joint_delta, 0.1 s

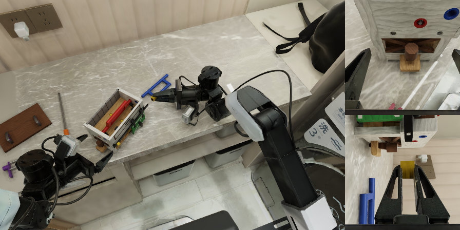R joints 11 148 -87 -63 67 -91, 512 -79 68, 20 98 0, 2 0 100, 16. L joints -15 118 -35 -61 -32 17, 410 142 49, 60 -70 -38, -76 -65 -1, 101. Camera 81 10 675, 49 -16 -85, -31 -95 0

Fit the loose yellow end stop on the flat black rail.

R508492516487491495484 L500500500500500500501
